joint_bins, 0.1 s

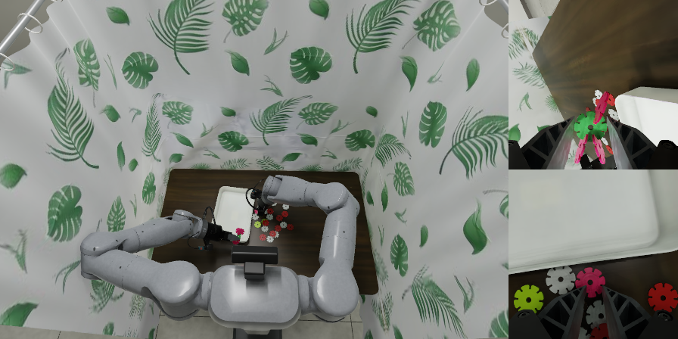R joints -5 -75 -41 -71 79 30 18, 446 0 30, 8 27 -96, 96 -27 0, 14. L joints 19 -18 26 -109 78 -25 23, 276 91 116, 1 -81 -58, 37 54 -75, 31. Camera -122 -12 1320, 52 3 -85, 3 -100 -1

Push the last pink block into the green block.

128 122 124 134 122 127 138 44 128 128 128 128 128 128 128 79
